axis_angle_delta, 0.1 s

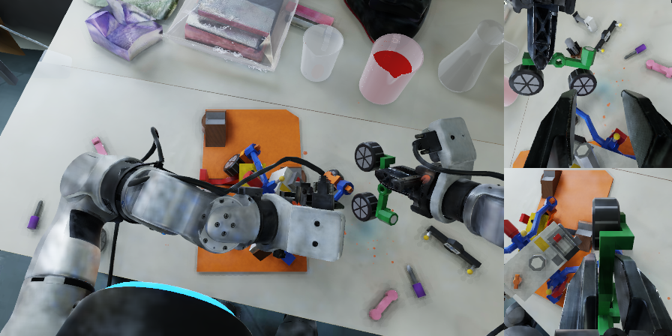R 304 -202 184, 48 54 -69, 43 -83 -36, 10. L 215 -130 213, 25 -81 -54, -92 -4 -38, 31. Camera 83 -44 682, 37 6 -93, 16 -99 0

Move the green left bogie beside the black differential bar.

right position: 0.9 -3.7 -7.7; rotation: -0.83 0.54 0.09 24.7; gripper: 0.0
left position: 2.2 5.9 0.1; rotation: -0.88 0.40 -0.26 4.0; gripper: 3.2
